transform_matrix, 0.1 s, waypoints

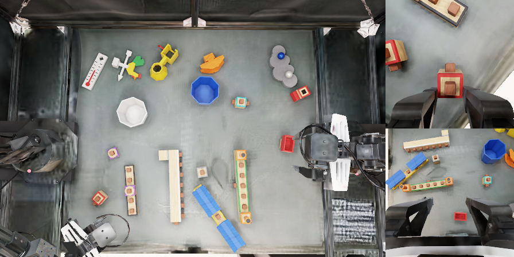R -3 -236 259, -1 51 -86, 100 -8 -5, 56. L -248 286 47, 10 -14 -99, -80 -60 0, 30. Camera -8 10 864, 10 -1 -100, 1 -100 1
right matrix: 0.093 0.996 -0.005 -0.003 0.858 -0.077 0.509 -0.236 0.506 -0.052 -0.861 0.259; gripper: 0.056
left matrix: 0.587 -0.803 0.101 -0.248 -0.792 -0.595 -0.135 0.286 0.169 -0.001 -0.986 0.047; gripper: 0.030

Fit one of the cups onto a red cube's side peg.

right matrix: 0.450 0.892 -0.032 0.012 0.846 -0.415 0.335 -0.254 0.286 -0.178 -0.942 0.219; gripper: 0.055
left matrix: 0.557 -0.831 0.000 -0.192 -0.827 -0.554 -0.089 0.262 0.074 0.050 -0.996 0.102; gripper: 0.017
